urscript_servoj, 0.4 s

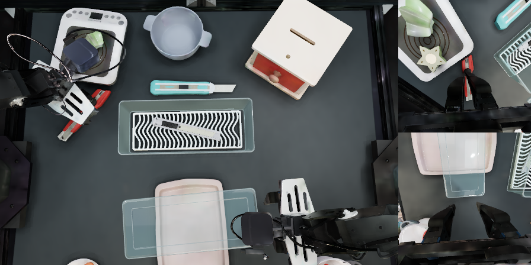R joints 15 -2 44 -8 33 16, -72 -140 60, -3 30 -95, 100 9 -1, 53. L joints 37 -8 54 13 30 -22, 182 257 33, 22 -17 -96, -63 -77 -1, 0. Camera -1 -1 697, 16 1 -99, 0 -100 -1
servoj([0.2655, -0.0420, 0.7593, -0.1382, 0.5686, 0.2840]) # right
rq_move(3) # right
servoj([0.6393, -0.1409, 0.9384, 0.2231, 0.5253, -0.3887]) # left
rq_move(255) # left

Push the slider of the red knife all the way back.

rq_move(0) # right
servoj([0.6422, -0.0913, 0.8975, 0.2087, 0.5307, -0.3787]) # left
